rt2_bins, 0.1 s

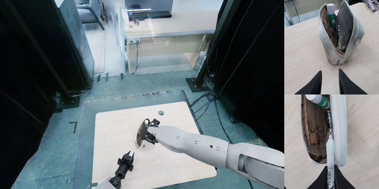R 508 27 172, 31 12 -94, -45 -86 -26, 9. L 428 125 78, 87 -38 -32, -42 -90 -8, 24. Base. Camera 159 61 1036, 62 0 -78, 0 -100 1

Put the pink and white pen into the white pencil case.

0 133 131 130 130 126 131 247 126 126 126 127 128 128 188 128 128 128
